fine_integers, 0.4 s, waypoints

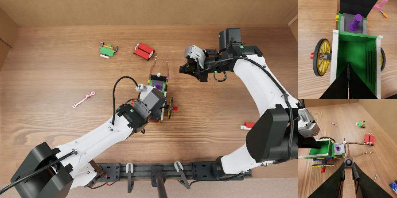R 384 -115 192, 19 76 -63, 96 -26 -3, 17. L 261 15 101, 45 -22 -87, -12 -97 19, 0. Camera 59 26 791, 32 0 -95, -2 -100 0
38362,-11544,19165,-19393,-14627,-9006,1709,26087,1490,10082,28454,-1131,6934,0

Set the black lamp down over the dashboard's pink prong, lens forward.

38198,-7818,17461,-17335,-14687,-9860,0,25614,2260,8908,28901,-1185,6489,0
